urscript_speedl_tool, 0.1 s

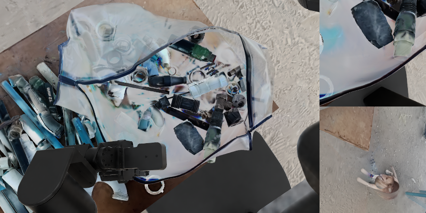R 321 729 442, -62 58 53, 66 2 75, 105. L -32 879 45, 42 91 2, 5 0 -100, 9. Camera 970, 0 98 20, 100 0 0

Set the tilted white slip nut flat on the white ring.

speedl(in_tool([0.000, 0.000, 0.000, 0.00, 0.00, 0.00]), a=5) # right
rq_move(0) # right
speedl(in_tool([0.017, 0.126, 0.038, 0.00, 0.00, 0.00]), a=5) # left
rq_move(255) # left
